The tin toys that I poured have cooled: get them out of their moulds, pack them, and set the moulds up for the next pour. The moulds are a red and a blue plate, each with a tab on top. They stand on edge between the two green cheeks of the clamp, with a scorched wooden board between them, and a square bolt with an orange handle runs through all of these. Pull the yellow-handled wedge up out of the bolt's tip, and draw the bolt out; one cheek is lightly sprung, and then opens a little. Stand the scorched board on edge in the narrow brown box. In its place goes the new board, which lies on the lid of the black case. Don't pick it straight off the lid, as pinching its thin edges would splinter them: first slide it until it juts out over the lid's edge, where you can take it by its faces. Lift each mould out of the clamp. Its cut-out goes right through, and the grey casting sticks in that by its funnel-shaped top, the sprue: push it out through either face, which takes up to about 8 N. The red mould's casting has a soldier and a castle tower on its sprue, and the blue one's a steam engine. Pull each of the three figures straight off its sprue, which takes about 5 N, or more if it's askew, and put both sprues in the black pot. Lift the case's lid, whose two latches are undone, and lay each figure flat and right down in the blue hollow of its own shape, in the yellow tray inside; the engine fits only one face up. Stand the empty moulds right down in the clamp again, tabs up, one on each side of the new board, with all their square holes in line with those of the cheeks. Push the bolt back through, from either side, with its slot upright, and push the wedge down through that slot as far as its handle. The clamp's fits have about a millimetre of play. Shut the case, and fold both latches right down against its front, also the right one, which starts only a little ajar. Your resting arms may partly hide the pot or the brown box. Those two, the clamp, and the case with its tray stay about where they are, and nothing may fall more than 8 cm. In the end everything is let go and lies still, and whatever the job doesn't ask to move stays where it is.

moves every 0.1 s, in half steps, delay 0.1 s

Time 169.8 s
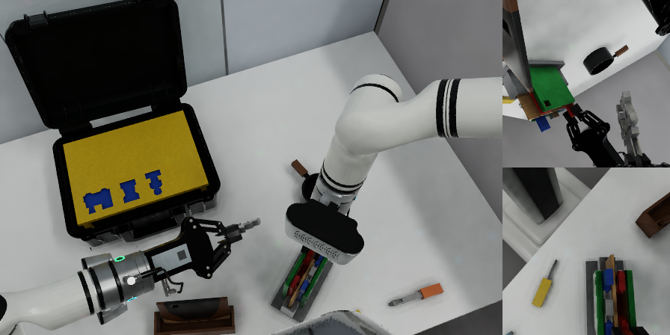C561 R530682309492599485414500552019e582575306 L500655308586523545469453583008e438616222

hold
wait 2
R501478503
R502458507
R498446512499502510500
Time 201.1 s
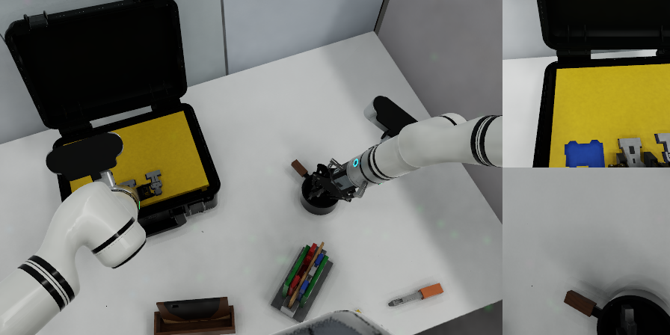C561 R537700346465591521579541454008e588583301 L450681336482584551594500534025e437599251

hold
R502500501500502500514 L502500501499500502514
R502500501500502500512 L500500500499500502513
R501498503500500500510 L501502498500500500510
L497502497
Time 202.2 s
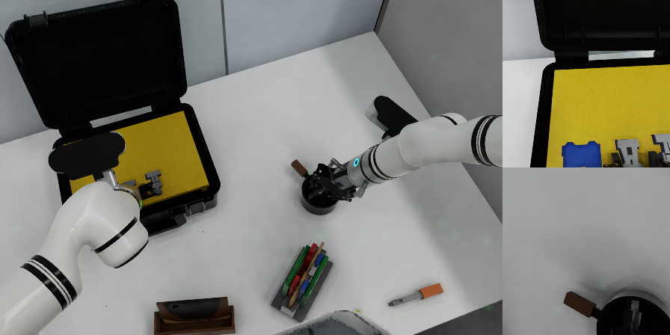C561 R538700347465591521578541453019e589581301 L450681337482584552594500533037e436598251

R506464496 L505464474
R508444501 L520448469499504502500
R510434501 L530444464497506501500
R506426500494502506500e545458493 L559456459490516503495
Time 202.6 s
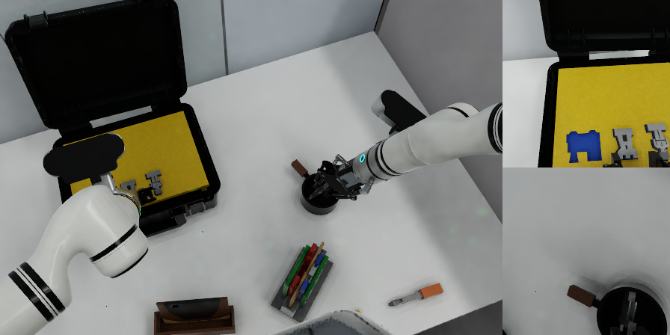C561 R539692345465592520578540452019e592575303 L453674330482584550595501532037e434597250

R502422494485504512500e553474481 L580470458486524504495
R507418479473512516505 L610476454482534502491
R501408468463514521505 L623478446480540503493
R495412477465514520505 L628482443480542503490
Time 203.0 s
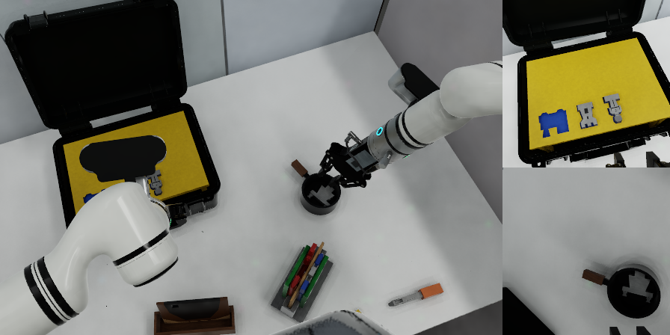C561 R538672341455589506570540441023e600567301 L473668318489590541599507510027e438594255

R501430479469512515500 L626488443480540502493
R497450484480506510500 L626498443481540500500
R496462494487504508500 L626504443481542500500
R497480497494502504500 L624512442482540498500
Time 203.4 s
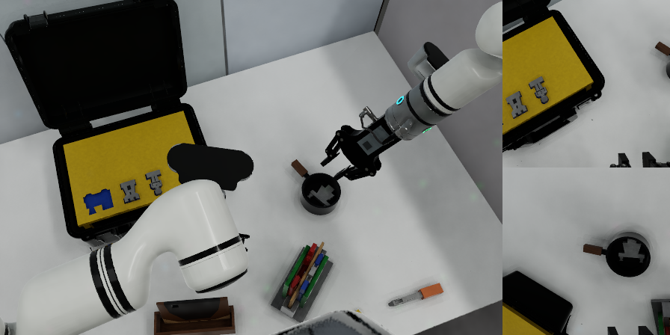C561 R537661338448585495563534431025e602564300 L498668306498596529597508479021e450592261

R498494499 L624518444482540496500
L608518451487536495500
L593514459489530496500e553476517
L565510472492520497500e538468518
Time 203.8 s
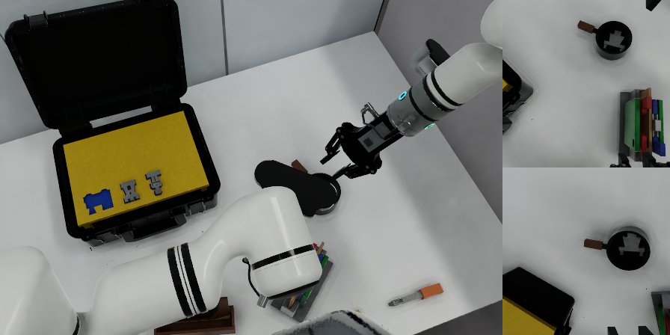C561 R537660338447585494563535430025e602564300 L519672295506598517589502455021e462591264

L546506484497516497500
L524502493501508498500
L512500496
L504498499
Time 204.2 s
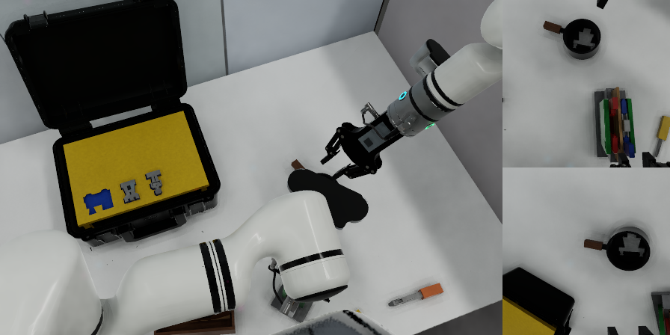C561 R537661338447585495563535430025e602564300 L525673293509599515586500450021e467588265

L504498501
hold
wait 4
L506516500
L508532501
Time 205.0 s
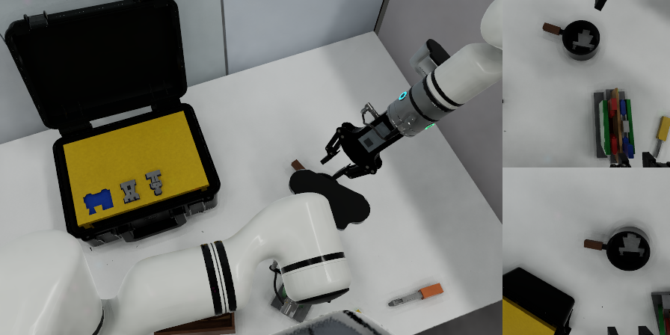C561 R537661338447585495563535430025e602564300 L526674293509598516586500449021e467588265

L506542500
L504542506e514492503
L503532503e512484508
L500522506
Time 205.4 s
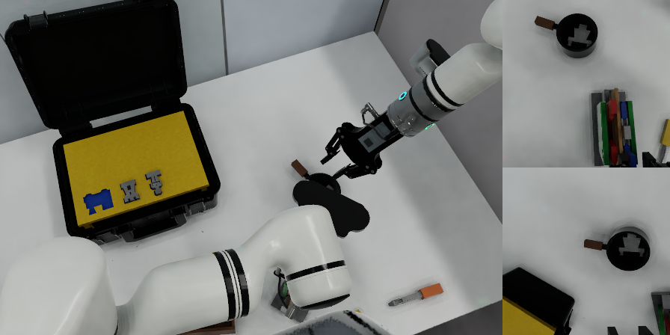C561 R537661338447585495563535430025e602564300 L527681293509598515586500449021e470589264

L496512505
L498504499
L501502498498500499480
L501502498498500499480
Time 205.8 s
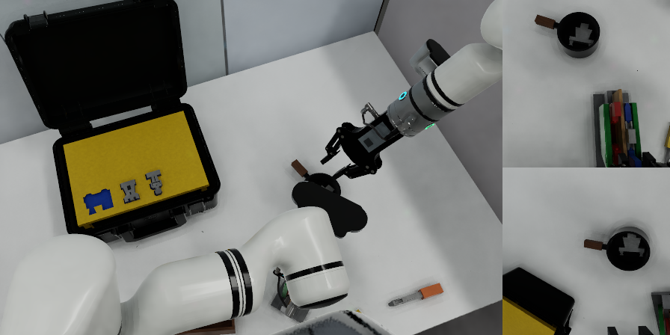C561 R537661338447585495563535430025e602564300 L527683294509598516586500449016e470589265

L501500498500500500490
L501500498500500500495
L501500498500500500495
L501500498498500499495
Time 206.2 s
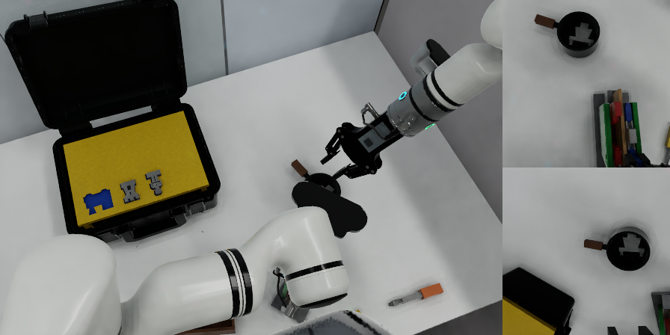C561 R537661338447585495563535430025e602564300 L527683294509598516586501449007e470589265

hold
hold
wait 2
R492490493493502502500 L501486498
R484480484485504505500 L500472500
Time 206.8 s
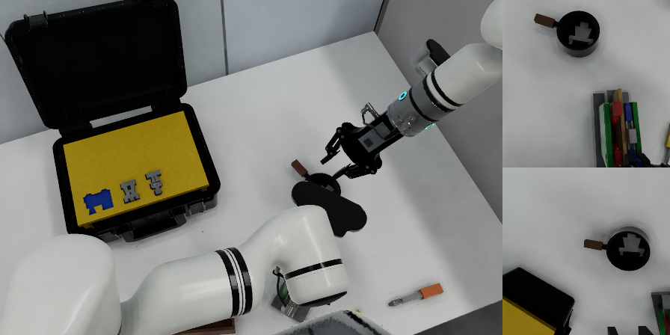C561 R537660338447585494562534430025e602564300 L526683294509598515586500449007e470588265

R468462472475506510500 L502450501
R459452460467508514500 L501436503e494448523
R449442452463508515500 L499414502e490434528
R448438448457508514500 L499398504
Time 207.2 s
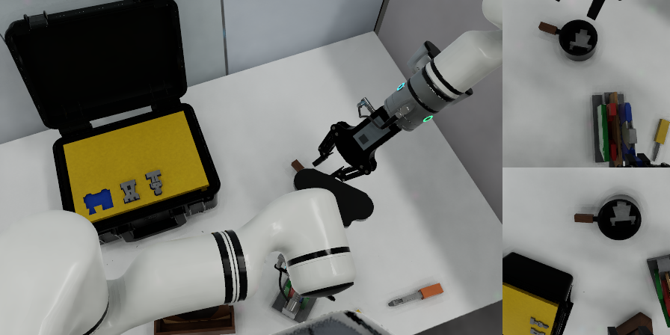C561 R531651330440577480555521419025e598564302 L527670293509599514586499449007e469580268

R450444455462506512500 L499410510
R458454462469504510500 L496430511504502501495
R469466472478500507500 L478454526504514499495
R479476480485500505500 L464468540505526498495
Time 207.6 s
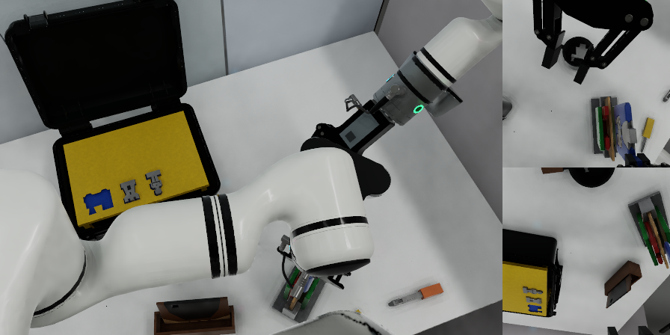C561 R523642323434566465551505414025e594565305 L526655295511598514583499444007e464571271

R487488489493500502500 L444474563508534496494e432478501
R495496496 L436474573510544495494e425480497
L432478572510540497494
L442480562510532497494
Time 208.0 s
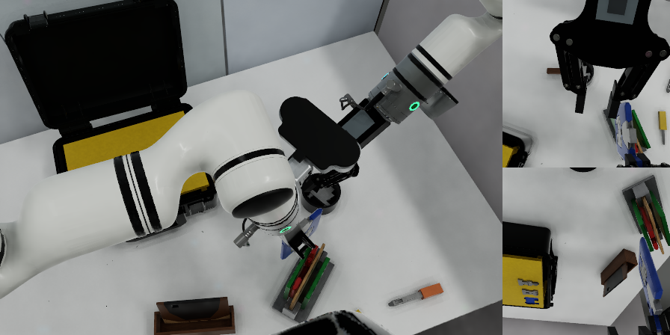C561 R521640321433565464550503414025e592566305 L514650307517597515561502421007e453568271

L461484545507522498494
L470490532504514499494
L486494516503506499494
L492498510
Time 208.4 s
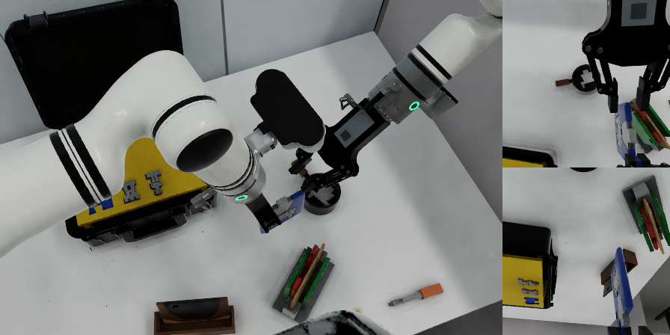C561 R521640321433565463550503414025e592566305 L509648313521597516550503414007e447567270

L496498505
L496498505
L496500505
L496500505
L496500505
L497500503
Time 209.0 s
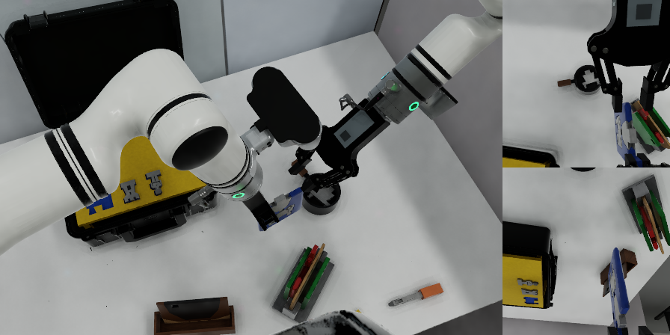C561 R521640321433565463551503414025e592566305 L509647313521596516550504414007e447567270

L497500503
hold
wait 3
R489510494
R481518487
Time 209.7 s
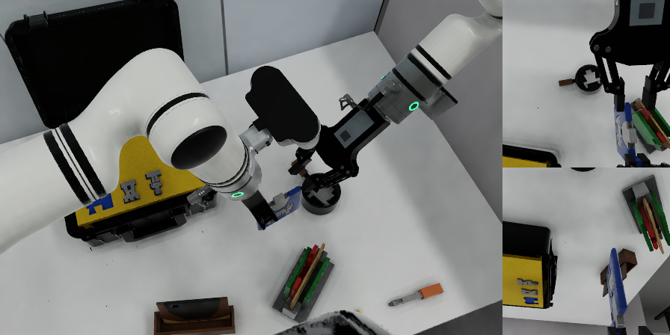C561 R521641321433565463551503414025e592566305 L509648314521596516551504414007e446567270

R476522483
R476524485
R477524488
R479522488
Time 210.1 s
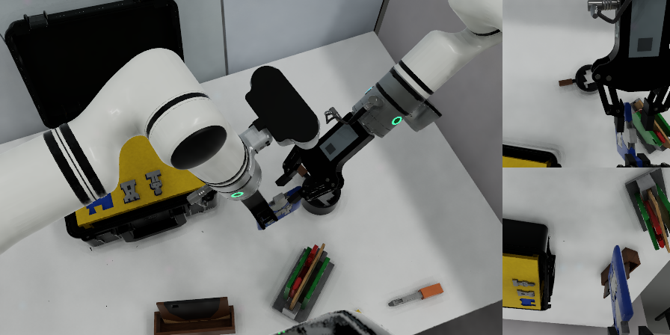C561 R516645318433565463551503414025e592568305 L509647314521596516551504414007e446567270

R482518490
R486514491
R495508496
hold
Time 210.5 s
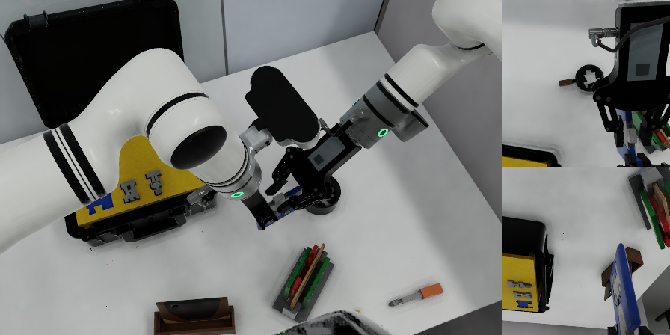C561 R513648316433565463551503414025e591570305 L509647314521596516551504414007e446567270

R500502500502500501475
R500502500502500501475
R501500503500500500486
R502500501500500500493
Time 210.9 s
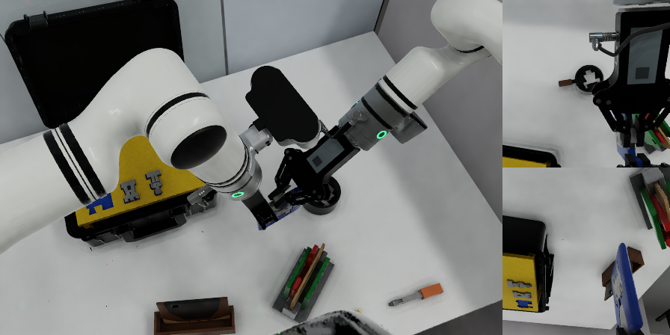C561 R513648316433565463551504414008e591570305 L509647314521596516551504414007e446567270

R500500500500500500493
R500500500500500500493
hold
hold
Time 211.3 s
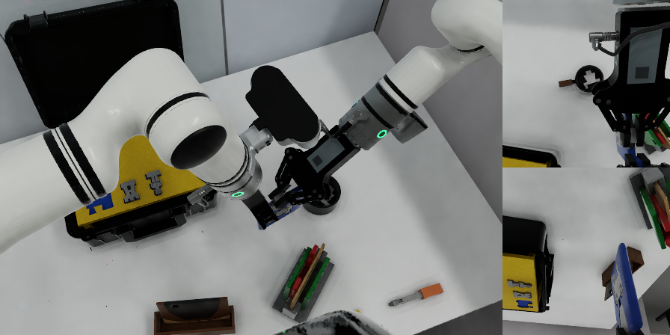C561 R513648316433565463551504414008e591570305 L509647314521596517551504414007e446567270

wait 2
L503500491
L509500482
L513502475
R499502504 L516502472
R498502506 L520502467
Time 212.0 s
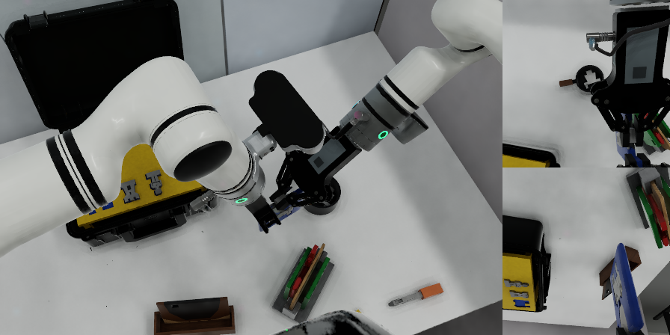C561 R513648315434564462552503414008e591570305 L509647312520596518552506415007e446567270

R497500509 L524502462
R497500514 L529504455494504498494
R497502514 L531504454496504499495
L516502478
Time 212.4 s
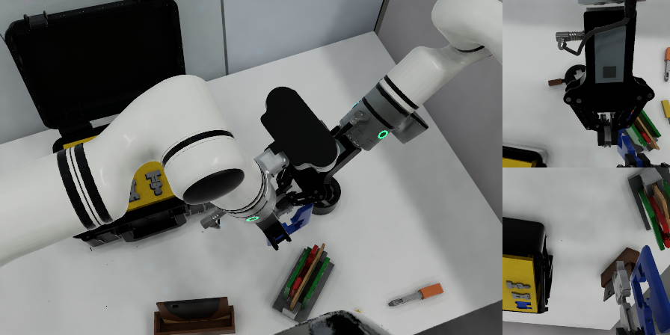C561 R513648316433565463551503414008e591570305 L513648306520596517551504414007e447567270

L508500490
L504500495
L504500495
L503500497
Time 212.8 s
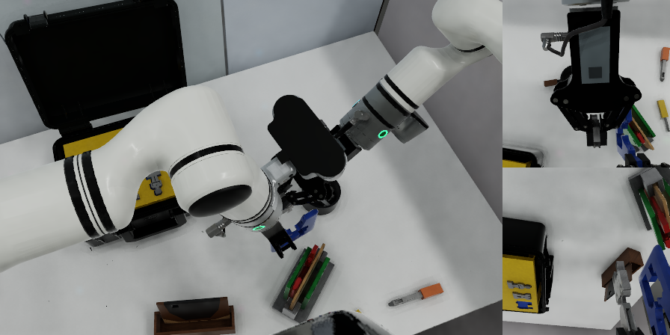C561 R513648316433565463551504414008e591570305 L514648305520596517551505414007e448567270

L503500497
L503500497
L503500497
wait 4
R502486518504504501492 L512506489496488499494
R507472534505508504492 L524512481494474500494
R515448565510516508492 L539520467492458506494
R519434583512520508492 L550526460489444507494
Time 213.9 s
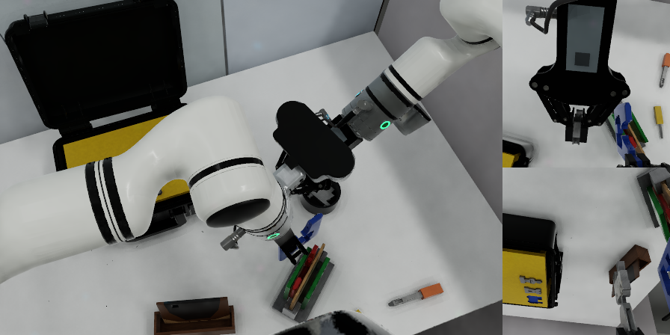C561 R513642323429563469546509412008e593567305 L519650301517597516568500427007e454568271

R521432586512520508492 L547530464492454506494
R520438577512516508492 L535530472495462507494
R514454556509512505492 L518530485499478504494
R509468539505510504492 L506532494
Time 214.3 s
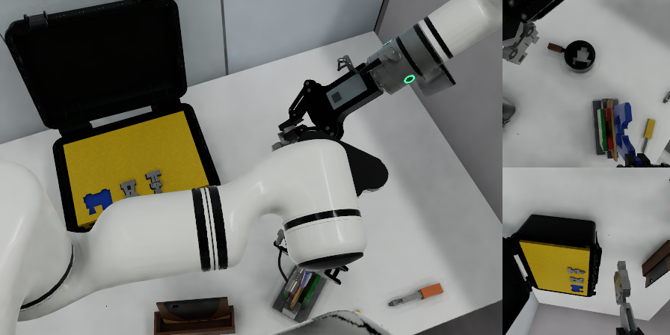C561 R516630338423561483534518408008e596563304 L527656294509598515585500448007e466570272

R506484519 L497520503
R504496506 L499506502
L501500504
hold
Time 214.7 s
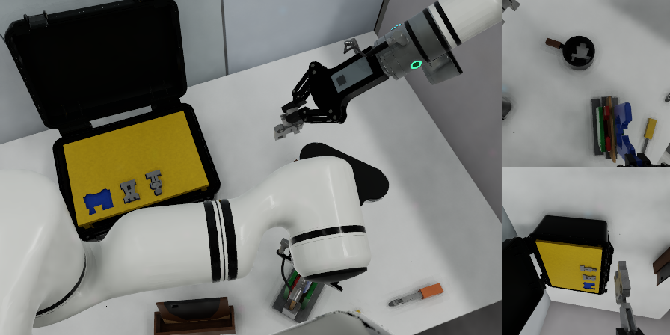C561 R517628341421560485532519407008e596562304 L527659294509598515586500449007e467572271

hold
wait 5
L501506498
L502514494
L499522496
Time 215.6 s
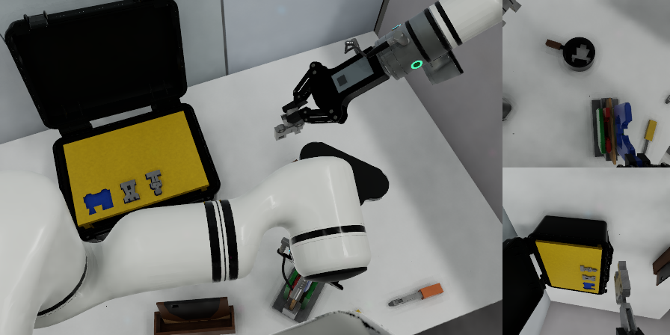C561 R517628341422560486532519407008e596562304 L527660294509598515586500449007e468573271

L499528497e509500499
L498536499e509502499
L498540499
L499546497
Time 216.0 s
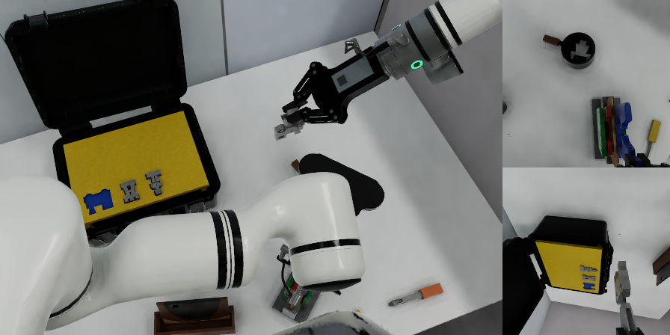C561 R517628341422560486532519407008e596562304 L527665294509598516586500449007e468574271

L499546497
L499544497
L499540497e514506496
L499542497e517504495
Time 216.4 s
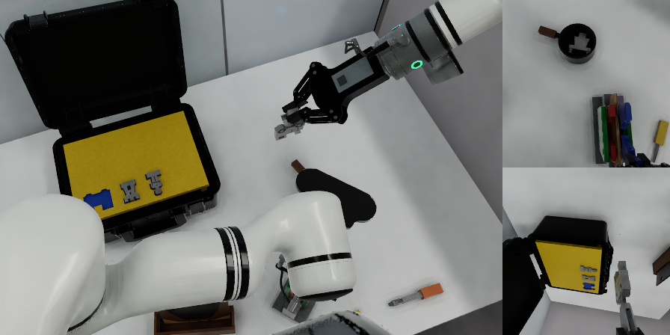C561 R517628341422560486532519407008e596562304 L527676294509598515586500449007e470579269

L500544500
L501536498
L499524497
L498512499
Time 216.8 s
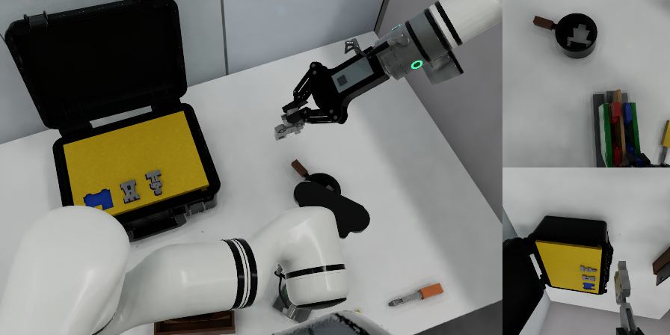C561 R517628341422560486532519407008e596562304 L527682294509598515586500449007e472581268

L498504499
hold
hold
L498500499499498502514
L499500497499498502514
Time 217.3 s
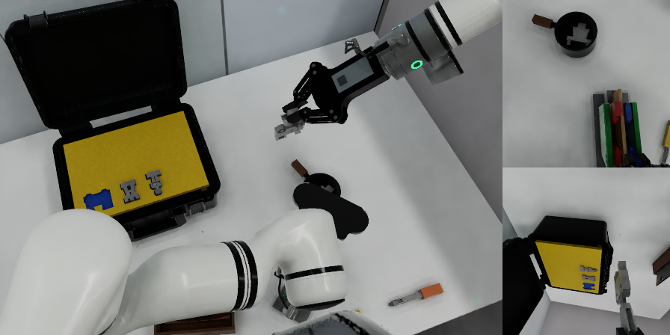C561 R517628341422560486532519407008e596562304 L527683294509598515586500449008e472581268

L501500498500500500512
hold
hold
hold
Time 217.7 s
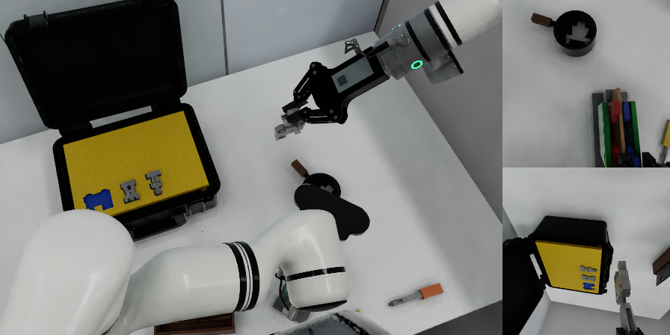C561 R517628341422560486532519407008e596562304 L527683293509598515586500449020e472581268

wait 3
L497478497
L496456494
R495504490508490503492 L487434502501506498511
R490510480516480503492 L475422510503512497510
R480520459526468509492 L456416529508522494528
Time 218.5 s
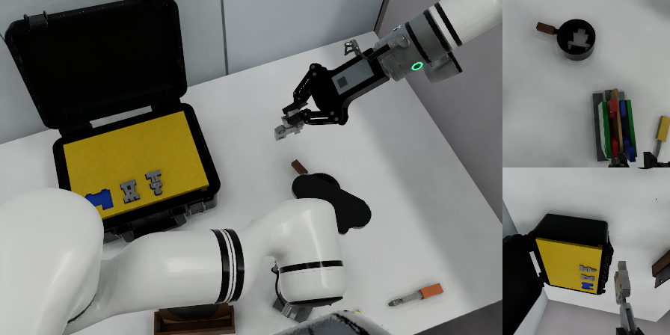C561 R517629339422561484538525411008e596563304 L524671294510598516584500445029e464574270

R474526448535458515492 L445416536511532493523
R471534437541450517492 L432426529516538491524
R467536431546444520492 L433436517519542490513
R464538428544444524492 L424448505522548491507
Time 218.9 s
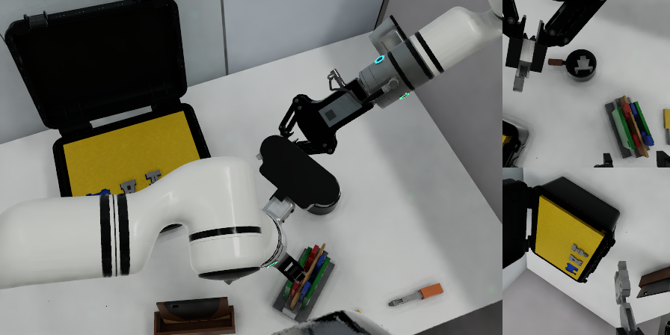C561 R511635327423558473561556444008e596569303 L511655300521595523564504423061e443564268

R464538428544444526492 L423450502525550490500
R463536425545444529492 L415454495529552489500
R461536425544446531492 L412452492533556490500
R463536425542448532492 L415462487534550493500
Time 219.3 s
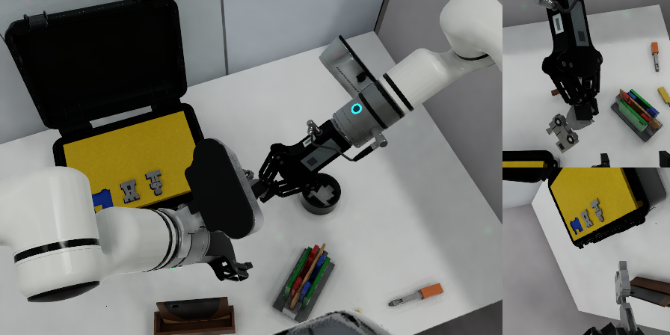C561 R505643312425554461560580495008e592578301 L495645300539587530525522406062e418557253

R463536425543448534492 L426466489532540492500e423478392
R464534428540450537492 L433480479530536494500
R466534429538452537492 L440484479531532492500
R469528438531460532492e462530495 L452506468526526492500
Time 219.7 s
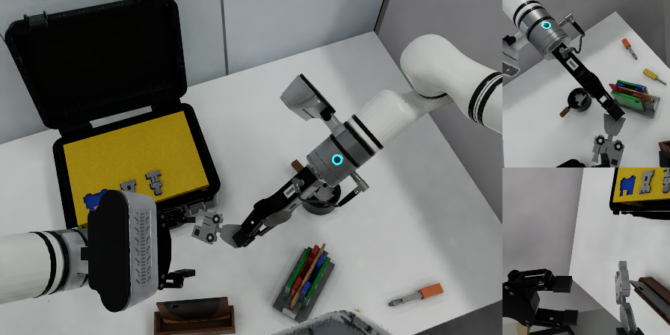C561 R499649299428550451535586536008e587585300 L483640297550579536498543410062e405555235

R472522448524466528492e463522497 L462522459524522493500e475572398
R480514467516478521492 L475530457512512496500
R483508475510486514492 L488524468508506494500
R491504488506494506492 L496510486503504497500
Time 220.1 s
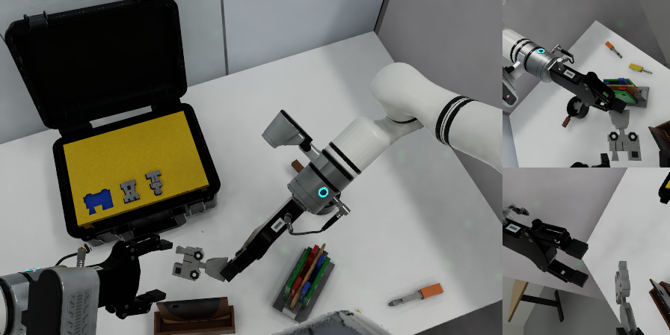C561 R495654290431546444510582556008e581590299 L475644290558571540485557419062e400565217

R495500496 L502504494
L506496502
hold
hold
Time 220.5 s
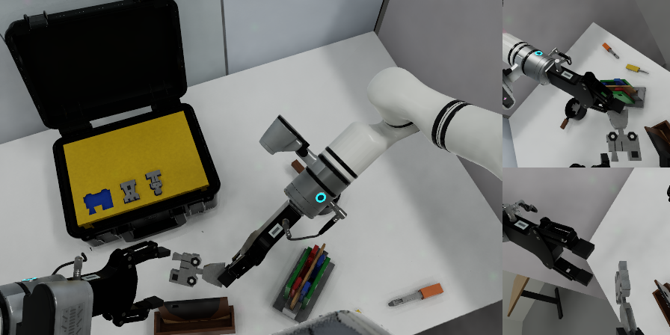C561 R494654289431546444507581558008e580591299 L475645288559571539484557419062e400568215

hold
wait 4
L508510507499506496500
L518522515499512491500
L522528516498508493500
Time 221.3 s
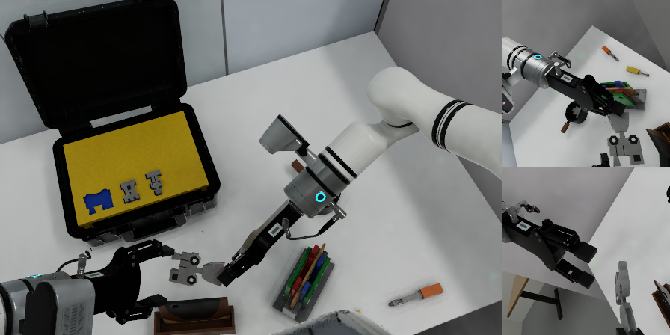C561 R494654289431546444507581558008e580591299 L477647290562569536482558420062e401571217

L524528515
L522524510
L516518508
L507510505
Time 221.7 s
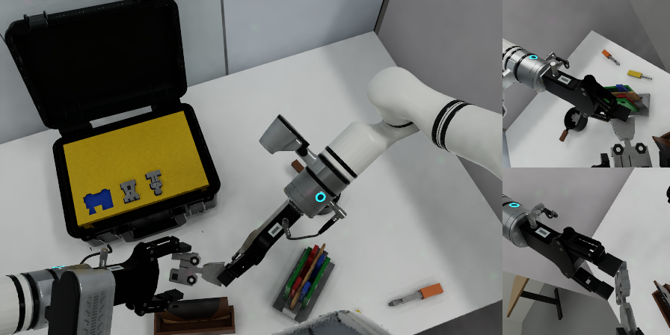C561 R494654289431546444507581558008e580591299 L482651292564568535482558420062e403577220

L499504502
L497502501498500499469
L498502499498500499469
L500500500500500500480
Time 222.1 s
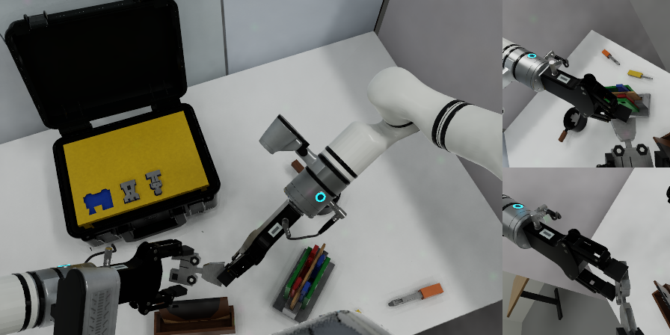C561 R494654289431546444507581558008e580591299 L482652293564568535483557420043e403578221

L500500500500500500488
L500500500500500500488
L498500499500500500488
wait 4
L500500500501498504490
L500500500501494509490
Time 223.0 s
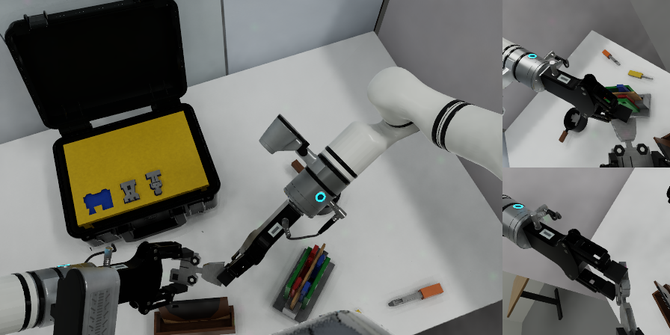C561 R494654289431546444507581558008e580591299 L482652293563569536483557419043e403577221

L496498501504496508490
L491498501504498506490
L484500503
L478502503
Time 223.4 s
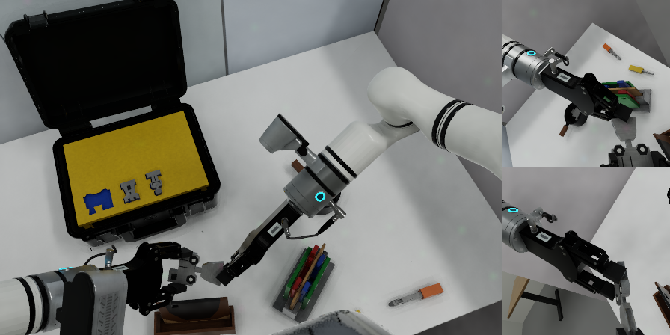C561 R494653289431545444507582557008e580591299 L481651293560570538482558421043e402574221

R503504499 L468502506
L473498505
L483498505
L496500501
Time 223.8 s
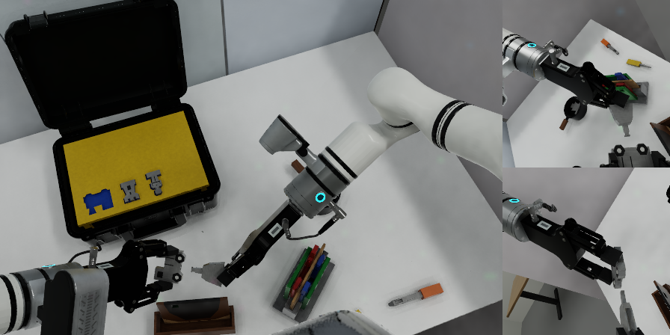C561 R494654289431546444507581558008e580591298 L476651293560571538482558421043e402574220

hold
hold
hold
hold
hold
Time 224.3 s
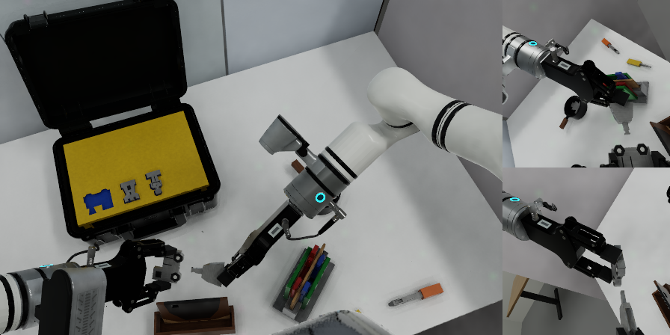C561 R494654289431546444507581558008e580591298 L476651293560571538483558420043e402574219

hold
hold
R509506512496506492492 L493504508494488500490
R517512523495514485492 L484508516485478499490
